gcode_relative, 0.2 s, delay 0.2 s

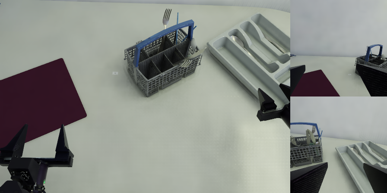R 367 -316 195, 92 19 -33, 21 -98 3, 63. L 242 290 214, 100 -2 -3, -2 -100 4, 88. Camera 13 50 833, 46 -2 -89, -1 -100 2

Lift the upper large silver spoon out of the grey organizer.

T1 G91 G1 X25.2 Y-7.7 Z-7.5 A-0.3 B3.5 C2.6 S50.1
